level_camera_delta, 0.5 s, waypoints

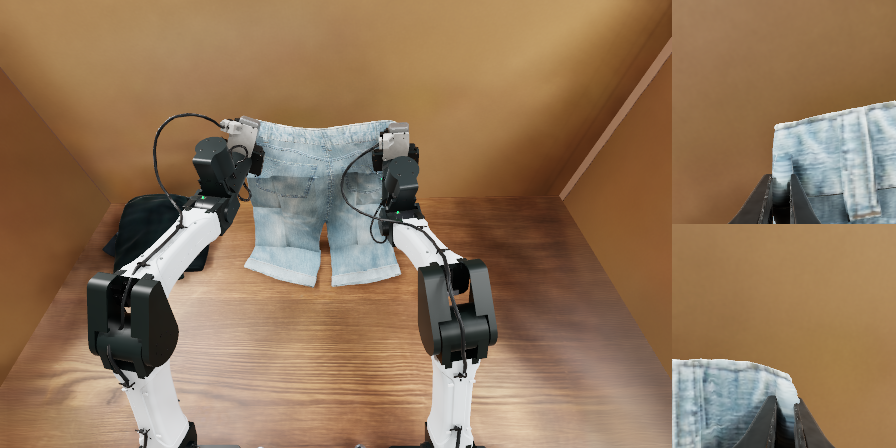R 128 458 659, 9 -27 96, 98 -13 -13, 9. L -214 459 659, 14 -1 99, 94 32 -13, 9. Camera 838, -2 77 64, 100 3 0

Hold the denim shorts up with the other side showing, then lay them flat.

R501502501500500500491 L501501500500500500491
